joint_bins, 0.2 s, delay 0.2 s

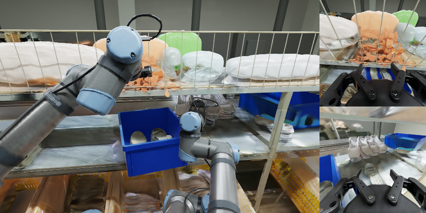R joints 66 -144 139 -153 -95 1, 343 -292 183, 79 -47 -38, -51 -86 2, 87. L joints -147 -54 -90 -75 140 -37, 205 64 452, 91 1 -41, 3 -100 5, 88. Camera -456 39 586, 92 -12 -36, -13 -99 0

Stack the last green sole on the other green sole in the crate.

84 128 122 190 178 55 255 128 128 128 128 128 128 255
